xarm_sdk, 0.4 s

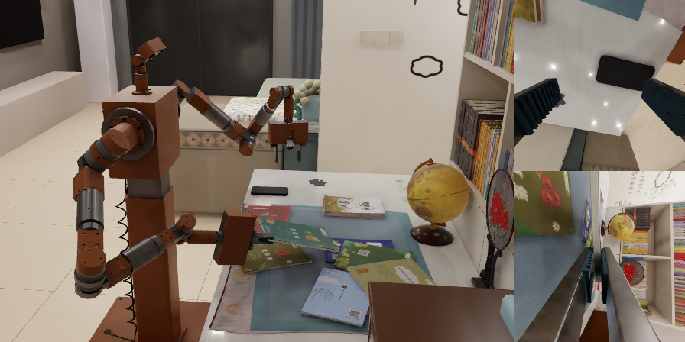R 452 -263 123, 83 51 -24, 22 9 97, 6. L 468 411 153, 1 0 -100, -97 -26 -1, 88. Base. Head 0 52. Camera 585 -1723 877, -11 93 -34, 99 12 0
right.set_servo_cartesian([451.8, -262.9, 122.5, 103.7, -2.0, 121.0])
right.set_gripper_position(60)
left.set_servo_cartesian([468.5, 411.3, 153.0, -179.7, -0.1, -75.0])
left.set_gripper_position(849)
base.move(0.0, 0.0, 0.0)
head.move(0.0, 52.1)

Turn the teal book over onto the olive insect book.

right.set_servo_cartesian([405.4, -252.1, 114.5, 109.8, -4.7, 127.3])
right.set_gripper_position(0)
left.set_servo_cartesian([468.4, 411.4, 152.9, -179.7, -0.2, -74.8])
left.set_gripper_position(846)
